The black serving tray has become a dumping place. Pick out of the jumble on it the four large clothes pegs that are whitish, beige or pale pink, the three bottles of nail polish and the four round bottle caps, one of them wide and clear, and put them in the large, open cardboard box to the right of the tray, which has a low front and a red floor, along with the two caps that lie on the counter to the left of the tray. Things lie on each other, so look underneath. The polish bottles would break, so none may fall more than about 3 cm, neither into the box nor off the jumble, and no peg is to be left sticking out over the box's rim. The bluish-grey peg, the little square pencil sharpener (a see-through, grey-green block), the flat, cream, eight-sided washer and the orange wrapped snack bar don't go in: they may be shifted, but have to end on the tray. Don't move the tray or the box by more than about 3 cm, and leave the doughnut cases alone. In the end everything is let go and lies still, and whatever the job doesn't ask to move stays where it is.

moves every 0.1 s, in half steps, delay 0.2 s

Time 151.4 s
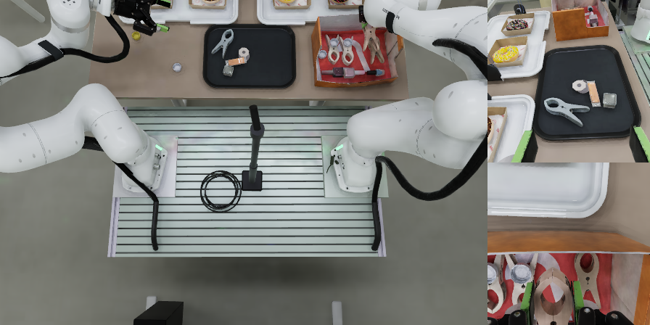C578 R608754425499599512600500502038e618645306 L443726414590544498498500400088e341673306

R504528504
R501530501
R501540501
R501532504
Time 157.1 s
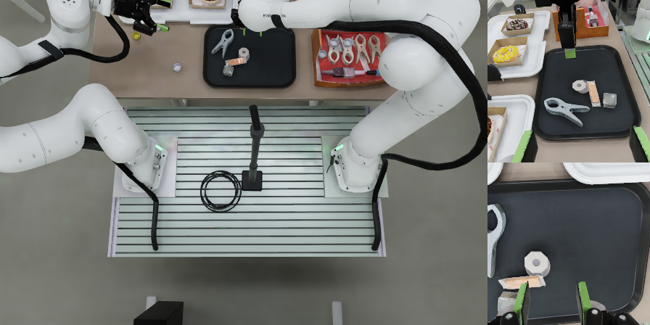C578 R505752418500600500600500492049e590644341 L443726414590544498498500400088e341673306

R484510498
R486510500
R489510500
R490510501500502500500
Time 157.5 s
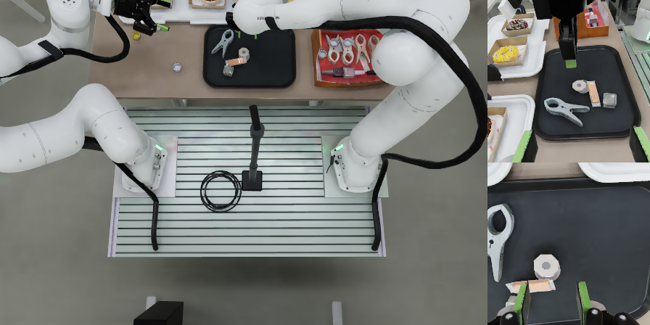C578 R502754417500600500600500492049e587645345 L443726414590544498498500400088e341673306

R489510500
R489508500
R493504501
hold
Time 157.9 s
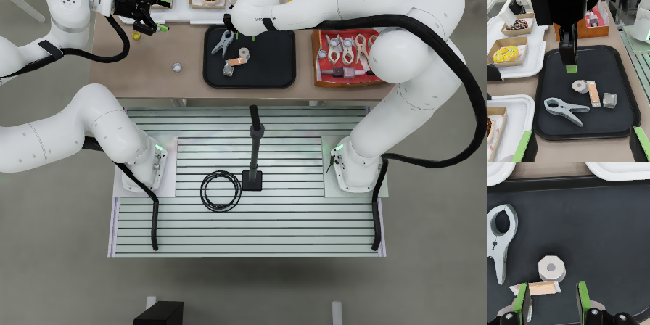C578 R500756417500600500600500491049e586646346 L443726414590544498498500400088e341673306

hold
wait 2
R500532500
R500556500
R499566501
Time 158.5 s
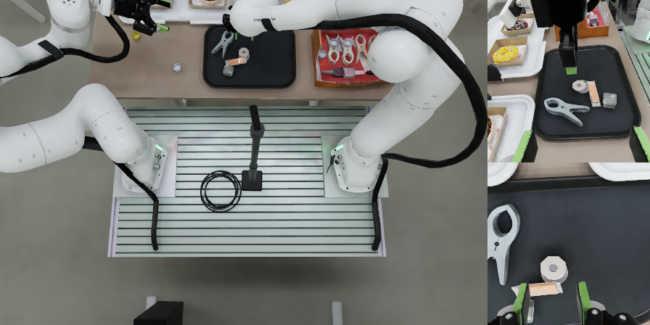C578 R500757417501600500600499491049e585647347 L443726414590544498498500400088e341673306

R499542501
R500526500
R501526499
R500528500
